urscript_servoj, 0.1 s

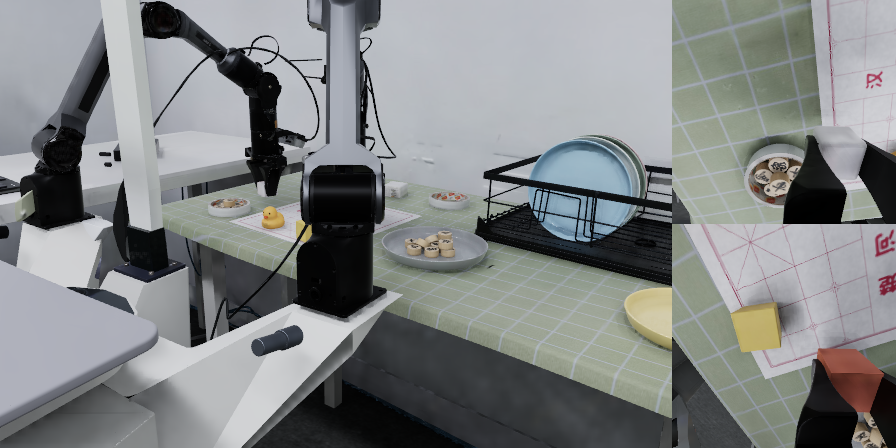R joints 34 120 -75 -1 49 -28, 325 -95 45, -1 0 -100, 87 -49 -1, 32. L joints -17 123 -84 -1 53 -2, 392 164 50, 1 0 -100, -33 -94 0, 31. Camera -567 -676 372, 79 54 -30, 57 -82 0
servoj([0.5915, 2.0865, -1.3161, -0.0217, 0.8598, -0.4854]) # right
rq_move(174) # right
servoj([-0.2888, 2.1388, -1.4600, -0.0118, 0.9254, -0.0373]) # left
rq_move(175) # left

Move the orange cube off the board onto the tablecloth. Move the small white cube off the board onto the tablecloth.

servoj([0.5861, 2.0054, -1.1833, -0.0266, 0.7947, -0.3504]) # right
rq_move(202) # right
servoj([-0.2117, 2.1102, -1.4393, -0.0138, 0.9369, -0.0110]) # left
rq_move(203) # left
